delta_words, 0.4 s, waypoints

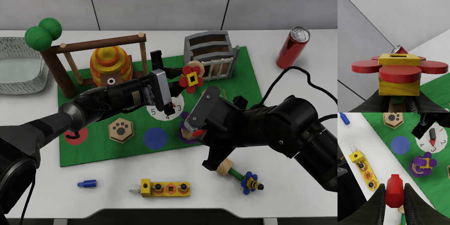R 69 609 227, -44 87 25, 46 -2 89, 17. L 50 653 389, 90 16 42, 22 66 -72, 15. Camera 889, 0 91 41, 100 0 0

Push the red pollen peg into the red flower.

R right 14 up 32 away 92 tipnear 4 cw 30 tipleft 19 close 17 L right 1 down 1 tipaway 0 close 15
